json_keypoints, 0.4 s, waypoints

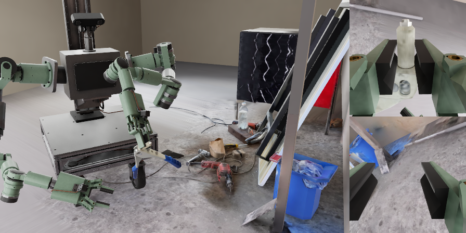R 701 -138 355, 41 85 -33, 63 -53 -57, 44. L 772 -17 578, 70 -5 -71, 37 -83 41, 16. Base. Camera 1662 -387 1028, -82 45 -34, 48 88 0
{"right": {"points": [651.7, -239.9, 394.9, 680.6, -121.2, 373.1, 720.8, -154.6, 336.8]}, "left": {"points": [688.3, -11.4, 663.0, 778.9, -32.0, 585.0, 765.8, -2.0, 570.1]}, "base": [0.0, 0.0, 0.000]}

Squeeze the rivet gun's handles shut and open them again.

{"right": {"points": [645.0, -221.5, 470.3, 647.1, -98.3, 487.2, 697.1, -111.0, 446.8]}, "left": {"points": [688.2, -11.4, 662.9, 775.9, -25.3, 581.6, 768.6, -8.6, 573.3]}, "base": [0.0, 0.0, 0.001]}
